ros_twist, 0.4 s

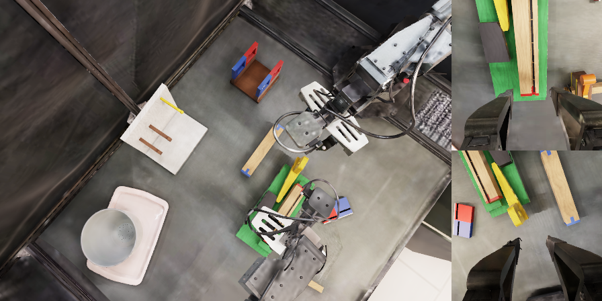R 42 -186 159, -4 30 -95, 95 -29 -13, 28. L -32 17 95, 2 -2 -100, -100 -3 -2, 43. Camera 97 35 766, 12 -14 -98, -77 -64 0

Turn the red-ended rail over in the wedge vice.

right_twist: {linear: {x: 0.000, y: 0.000, z: 0.000}, angular: {x: 0.00, y: 0.00, z: 0.00}}
right_gripper: {position: 0.029}
left_twist: {linear: {x: 0.001, y: -0.001, z: -0.043}, angular: {x: 0.00, y: 0.00, z: 0.00}}
left_gripper: {position: 0.044}
